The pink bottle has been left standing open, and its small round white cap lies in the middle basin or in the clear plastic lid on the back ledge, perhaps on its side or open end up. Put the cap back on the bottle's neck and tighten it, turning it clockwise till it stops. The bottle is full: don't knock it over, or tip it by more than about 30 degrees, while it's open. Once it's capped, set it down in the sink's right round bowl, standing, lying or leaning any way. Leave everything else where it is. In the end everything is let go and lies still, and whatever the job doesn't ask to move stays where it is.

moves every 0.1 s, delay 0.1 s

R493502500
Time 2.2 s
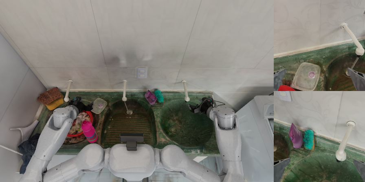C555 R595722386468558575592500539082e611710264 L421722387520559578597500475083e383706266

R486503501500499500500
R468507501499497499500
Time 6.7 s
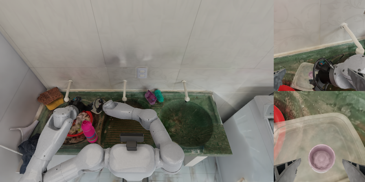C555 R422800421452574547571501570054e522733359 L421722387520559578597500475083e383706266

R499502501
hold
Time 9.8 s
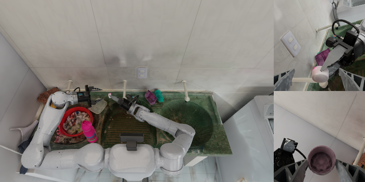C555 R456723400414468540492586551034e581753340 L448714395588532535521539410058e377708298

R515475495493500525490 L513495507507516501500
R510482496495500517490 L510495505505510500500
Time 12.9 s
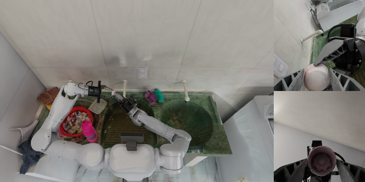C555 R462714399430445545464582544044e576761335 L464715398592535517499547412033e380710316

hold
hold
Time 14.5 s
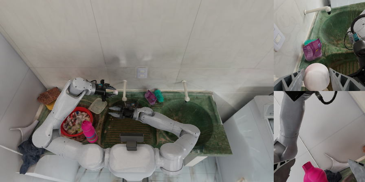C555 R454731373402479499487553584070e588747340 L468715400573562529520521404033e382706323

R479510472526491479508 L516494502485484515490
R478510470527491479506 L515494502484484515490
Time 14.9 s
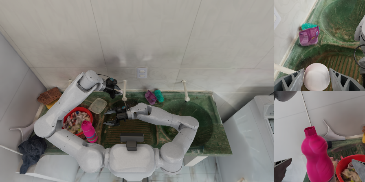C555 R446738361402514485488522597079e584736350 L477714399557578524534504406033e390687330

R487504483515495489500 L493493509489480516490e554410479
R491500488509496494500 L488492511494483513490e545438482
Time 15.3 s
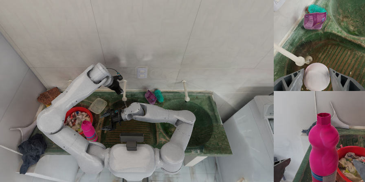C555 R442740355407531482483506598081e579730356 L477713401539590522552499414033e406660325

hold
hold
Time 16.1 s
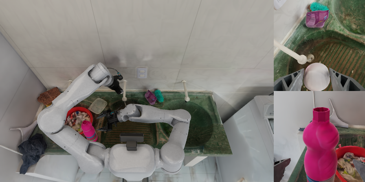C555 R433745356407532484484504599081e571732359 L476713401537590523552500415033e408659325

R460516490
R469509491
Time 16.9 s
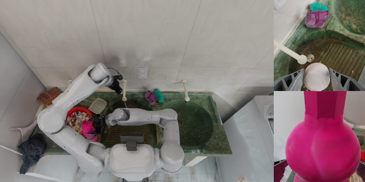C555 R416752352407533483483503599081e554736361 L476713401537590523552500415033e408659325

R499500500499500501460
R500501500500500500460
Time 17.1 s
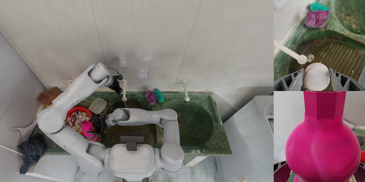C555 R416752352407532483483503599064e554736361 L476713401537590523552500415033e408659325

R500500500500500500460
R500500500500500500460
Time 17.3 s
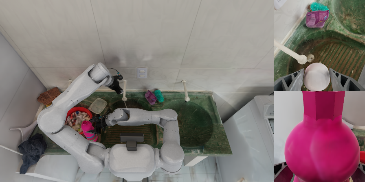C555 R416752352407532483483503599060e554736361 L476713401537590523552500415033e408659325

R500501500500500500460
hold
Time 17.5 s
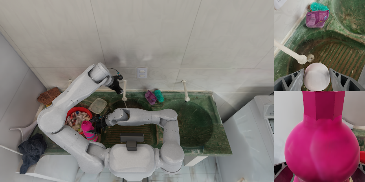C555 R416752352407532483483503599060e554736361 L476713401537590523552500415033e408659325

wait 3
R503496500
R505493501
R518487505500503500490
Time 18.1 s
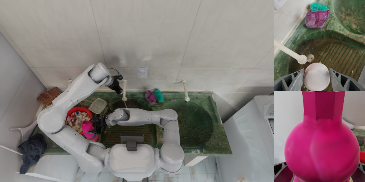C555 R416752352407532483483503599060e555736361 L476713401537590523552500415033e408659325

R528482508501505500490 Le512487491
R544482516502509501490 Le515483489
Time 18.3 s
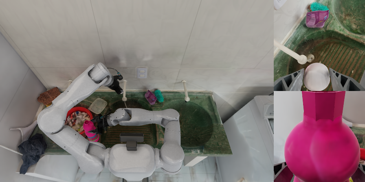C555 R421751352407534485486504599060e559736361 L477713401538590522552500415033e408658324

R555487521502512501490 L497499500
R564494525502514500490 L504501496
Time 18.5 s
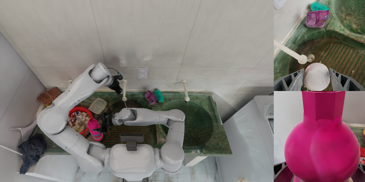C555 R430748355406534492492502600060e568734358 L476713402536590523552500415033e411655322

R566497526503515500490 L507504493500499501490
R567501528505516500490 L514510484499499504490e526477484
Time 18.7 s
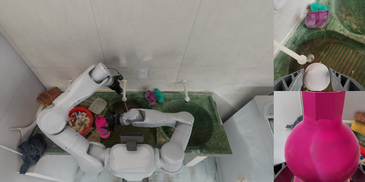C555 R443748360406535501502501600060e581733353 L477713401536590523553501415033e411655322

R567504528506517500490 L521513476499499506490e536471479
R566508529507517499490 L521517472500497510490
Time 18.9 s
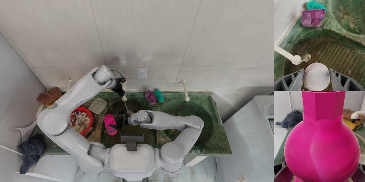C555 R456749365407535513513497599060e593731345 L481715397534591522553501415033e415651320

R566511528509516499490 L525519469500497510490
R566513528509517499490 L528520467500498510490
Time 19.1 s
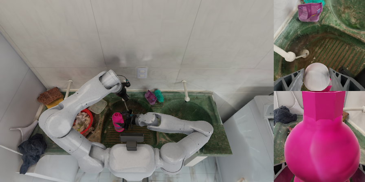C555 R469751370409534525524491597060e603728334 L486719390527594522554504416033e422647316

R567514527508517499490 L528520468500497510490e563476469
R560512524508515499490 L524518473500496509490e566480466
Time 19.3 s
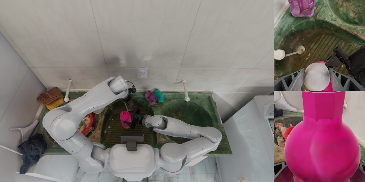C555 R482754375413532538535485593060e610725323 L493723382521596521554507416033e430643313

R553511522507513499490 L516515480502496509490
R536506515504509500490 L510509490502496506490
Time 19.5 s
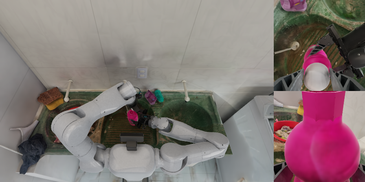C555 R494757380418531548543479588060e614721314 L498727376514597520555510417033e442640307

R524503511503506499490 L507505496502497503490
R510498505502503500490 L501501502502497500490e522499484
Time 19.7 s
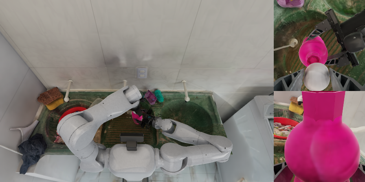C555 R500759382421531553548477585060e616719310 L501729372509597520554512417033e448639305

R504497503 L498499505502497499490e516499486
R500496501 L495497509503496500490
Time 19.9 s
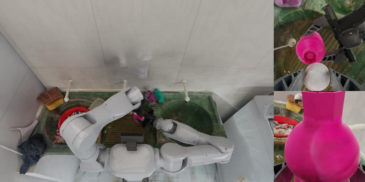C555 R502760383422531554549476584060e616718308 L502730371509598520554512417033e450639303

R499495501 L497497508502497499490
R499495501 L498497508502497498490
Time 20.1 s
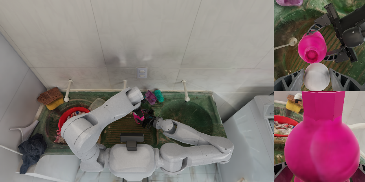C555 R502760383422531554549477584060e616718308 L501730371508598521554513417033e451639302

R499495501 L498498507502497498490
R499495501 L498498505
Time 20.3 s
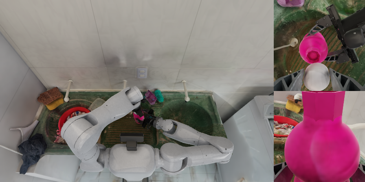C555 R502759383422530555549477584060e616718308 L501730372508597521555513418033e452639302

R500496501 L499499503
R500498501 L500499502
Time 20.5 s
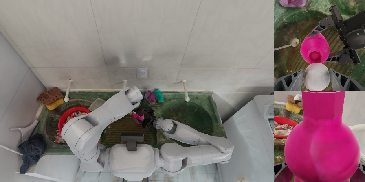C555 R502759383422530555549476584060e616718308 L501729373508597522556514418033e452639301

hold
hold
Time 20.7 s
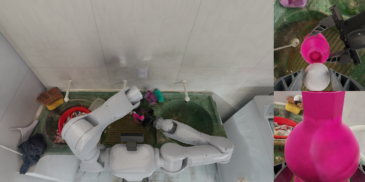C555 R502759383422530555550476584060e616718308 L501729373509597522556514418033e453639301

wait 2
L502505503
L504509506
L504515508
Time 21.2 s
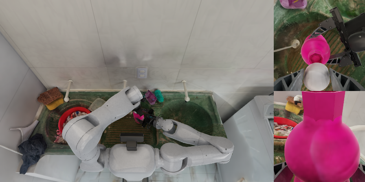C555 R502759383422530555550476584060e616718308 L502730374509597523556514419033e454639302

L505519509e521503507
L503517506e520503503
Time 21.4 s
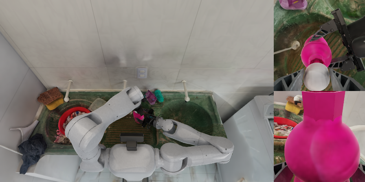C555 R502759383422530555550476584060e616718308 L503733376510597523556514418033e456639303

L500513504
L500510502
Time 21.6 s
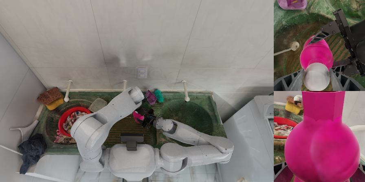C555 R502759384422530555550476583060e616718308 L504736377509597523556514419033e460640304

L500510502
L500509501
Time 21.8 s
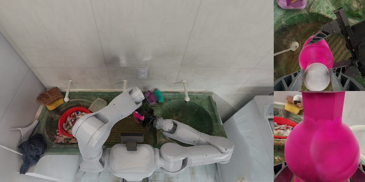C555 R502759384422530555550476583060e616718308 L504738378509597523556514419033e461640305

L500507501
L499504500
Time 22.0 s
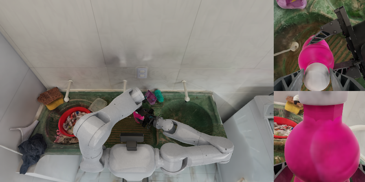C555 R502759384422530555550476583060e616718308 L504739378509597523556514419033e462640305

L499502500
hold
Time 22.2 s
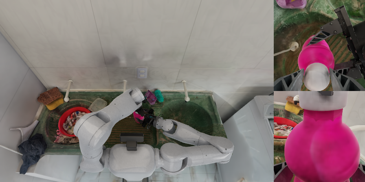C555 R502758384422530555550476583060e616718308 L504740378509597523556514419033e462640306

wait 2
L500503501
L500504501501502500490
L500504501501504501490
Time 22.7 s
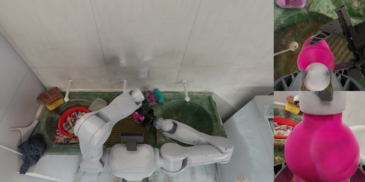C555 R502759384422530555550476583060e616718308 L504740378509597523556514418033e462640306

L500503500501507502490
L500502500500510503490
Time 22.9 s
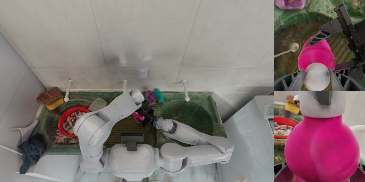C555 R502759384422530555550476583060e616718308 L504741378509597523553515416033e461640307

L501501499501515504490
L501502499501519504490
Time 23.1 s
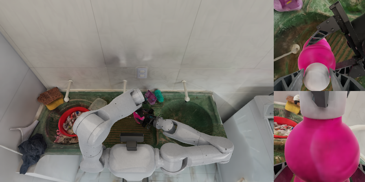C555 R502759384422530555550476583060e616718308 L504741378508597523544517412033e460640308

L502502499501523505490
L502502499502525505490
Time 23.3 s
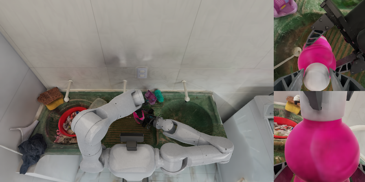C555 R502759384422530555550476583060e616718308 L504741378508597523529520406033e458640310

L502501499502526505490e483502513
L501501499501527506490e484502513
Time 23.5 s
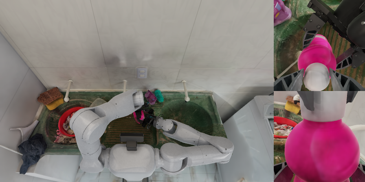C555 R502759384422530555550476583060e616718308 L504742378508597523509523403033e455641312

L501501498501526506490
L501501499502526506490
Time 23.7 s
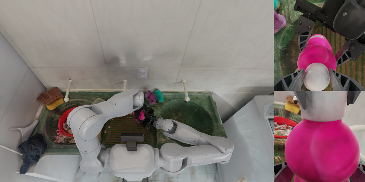C555 R502759384422530555550476583060e616718308 L504742378508597523488523404033e453641314

L501501499502527506490
L501501499502527506490
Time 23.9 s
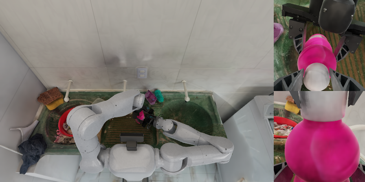C555 R502759384422530555550476583060e616718308 L504742378508597523468524408033e452641315

L501502499502526506490e491502508
L501502499502526505490e490502509
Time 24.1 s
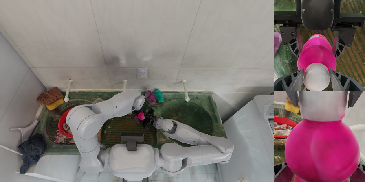C555 R502759384422530555550476583060e616718308 L504742378508597523449523417033e451641316

L501502498502526505490
R499498499 L500501498502526506490
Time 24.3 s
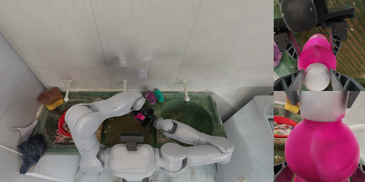C555 R502759384422530555550476583060e616718308 L504742378509597523433522430033e449641317

R499498499 L500501498501526507490
R499498499 L500501498501525507490
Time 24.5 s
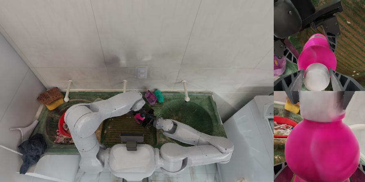C555 R502759384422530555550476583060e616718308 L504742378508597522419520445034e449642317

L500500500500500500490
L500500500500500500490
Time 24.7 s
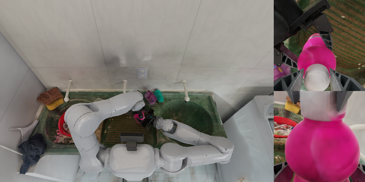C555 R502759384422530555550476583060e616718308 L504742377508597522413517454034e449642317

L499499500501507502490
L499499499
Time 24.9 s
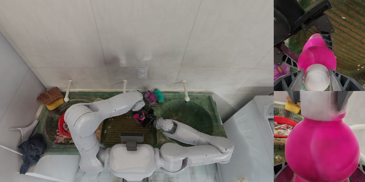C555 R502759384422530555550476584060e616718308 L504742377508597522412517456033e448642317

hold
hold
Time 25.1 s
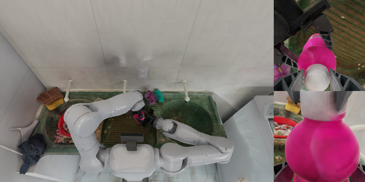C555 R502759383422530555550476584060e616718308 L503742377508597522411517457033e448642317

L500500500500506502490
L500500500501512503490
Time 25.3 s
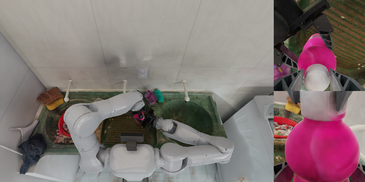C555 R502759383422530555550476584060e616718308 L503742377508597522411516458033e448642317

L500500500500500500490
L500500500500500500490
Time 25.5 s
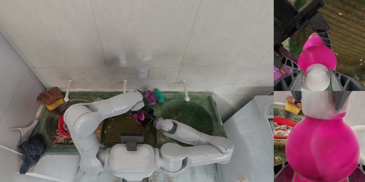C555 R502758383422530555550476584060e616718308 L503741378507597522408515463033e448642317

L500500500500504501490
hold
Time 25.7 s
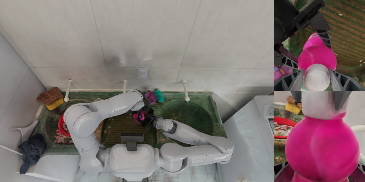C555 R502758383422530555550476584060e616718308 L503741378507597522408515464033e448642317

hold
hold
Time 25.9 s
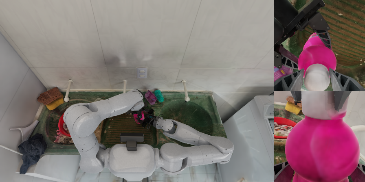C555 R502758383422530555550476584060e616718308 L503741378507597522408515465033e448642317

L500500500500500500523
L500500500500500500523
L500500500500500500519
